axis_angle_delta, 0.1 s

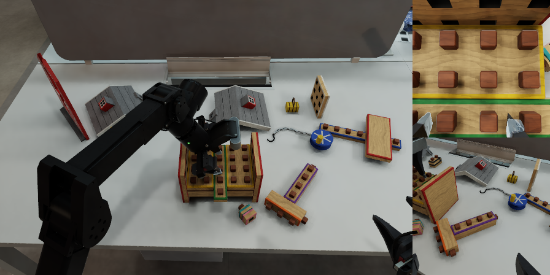R 239 -301 214, 84 44 -31, 46 -89 -1, 75. L 432 2 94, 0 -50 -86, -100 -1 0, 59. Camera -1 -1 701, 64 4 -77, 2 -100 -3

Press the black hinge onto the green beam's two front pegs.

right position: 0.0 0.0 0.0; gripper: 7.5
left position: 0.7 1.0 1.9; rotation: 0.22 -0.50 0.84 2.4; gripper: 6.1
